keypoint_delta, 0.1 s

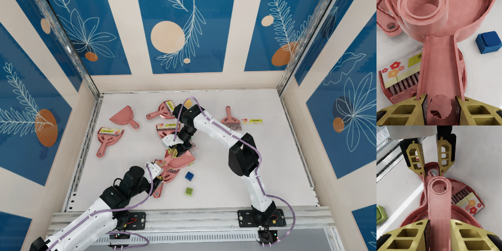R -81 826 386, -54 70 -47, -65 2 76, 17. L -146 898 311, 53 64 55, 72 -1 -69, 23. Camera 974, -1 84 55, 100 1 0

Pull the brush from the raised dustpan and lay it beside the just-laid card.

R503496503490502514512502488 L499502501483500517516499485
